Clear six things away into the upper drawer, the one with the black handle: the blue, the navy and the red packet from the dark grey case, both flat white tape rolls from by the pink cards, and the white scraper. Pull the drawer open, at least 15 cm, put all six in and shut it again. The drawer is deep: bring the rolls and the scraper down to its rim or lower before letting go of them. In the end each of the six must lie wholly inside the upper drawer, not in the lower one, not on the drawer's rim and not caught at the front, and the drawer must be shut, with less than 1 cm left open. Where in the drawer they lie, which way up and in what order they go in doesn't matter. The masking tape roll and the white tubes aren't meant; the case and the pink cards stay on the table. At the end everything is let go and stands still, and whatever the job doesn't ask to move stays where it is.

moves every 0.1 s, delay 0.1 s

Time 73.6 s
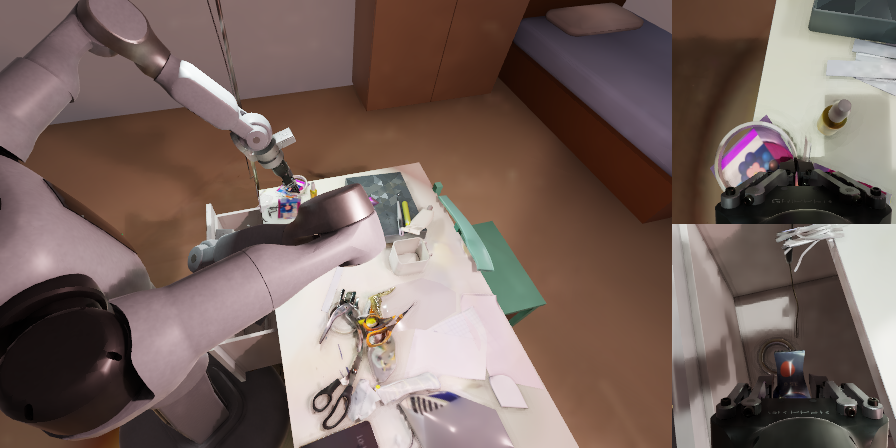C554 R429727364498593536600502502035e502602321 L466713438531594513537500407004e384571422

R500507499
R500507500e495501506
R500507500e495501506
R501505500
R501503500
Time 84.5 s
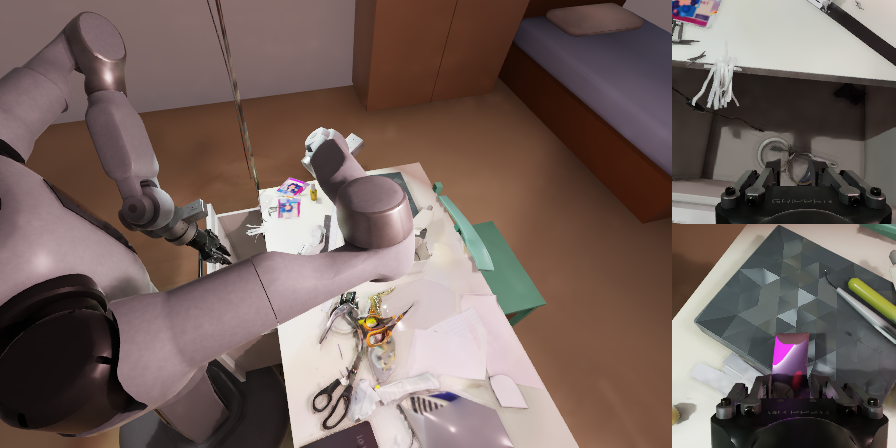C554 R511694411528592529571500430039e511590309 L419713371535593511532499405029e365584429

R467502482498490501490 L462503499501502493500
R469502482499491500490 L464502501502503493500
R468503481499490500490 L464503502502502492500
R468505481498490501490 L463503502502502492500
R468504482498490501490 L462506504503502493500
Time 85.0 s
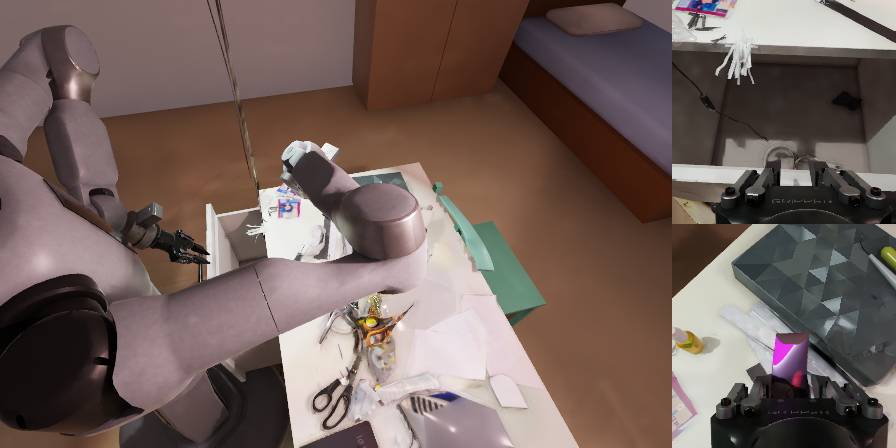C554 R495695402522592531582500443039e514588305 L403713372551585513527498404029e345588429

R468504482499490501490 L464508505503502493500e453508491
R468504481499490501490e500489500 L468517505503502494500e453514489
R469504481498490500490e498487502 L472524506502501495500
R469503481498490500490 L484530505
R467504482499490501490 L493533504e492526495
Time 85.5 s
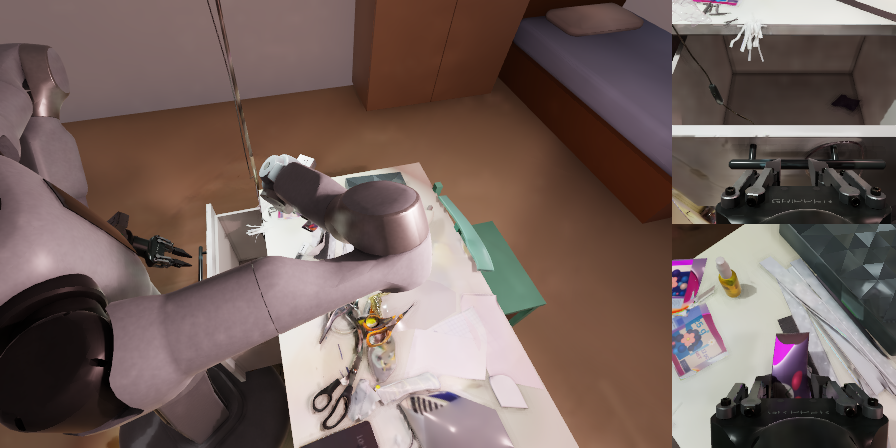C554 R479697394515594532591500458039e514585304 L388720373562577514523499403029e328595426

R468504481499490501490 L500529503e494524495
R468504481498490500490e497492505 L498526503
R468504481498490500490e496491508 L500518502
R468504482499489501490 L500512502
R469504481499489501490 L500506501e490504496
